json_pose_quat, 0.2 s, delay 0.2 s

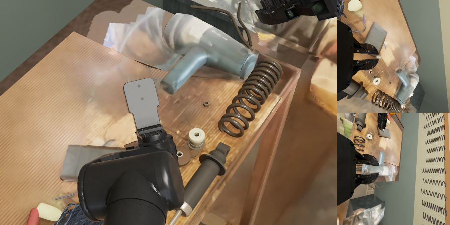R 374 -229 196, 81 12 -57, 16 -99 1, 26. L 444 100 64, 49 -47 -73, -66 -75 4, 14. Camera 83 561 885, 35 -53 -78, -84 -55 0
{"right": {"position": [0.374, -0.229, 0.196], "rotation": [0.032, -0.884, -0.072, -0.461], "gripper": 0.026}, "left": {"position": [0.444, 0.100, 0.064], "rotation": [0.148, 0.873, -0.321, 0.334], "gripper": 0.014}}

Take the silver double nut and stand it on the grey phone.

{"left": {"position": [0.443, 0.108, 0.067], "rotation": [0.176, 0.825, -0.377, 0.383], "gripper": 0.000}}
